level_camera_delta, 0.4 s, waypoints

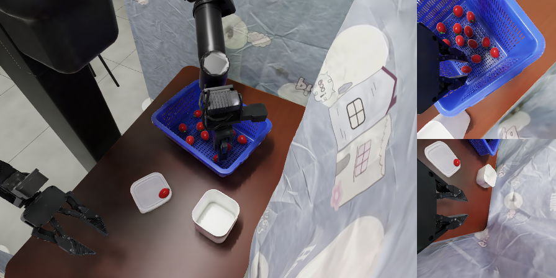R -255 619 146, 68 63 -37, -38 -12 -92, 40. L 37 748 460, -1 100 -1, 20 -1 -98, 40. Camera 803, 0 82 57, 100 0 0

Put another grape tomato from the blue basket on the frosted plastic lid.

R500500500500500500499 L495526496501500499485
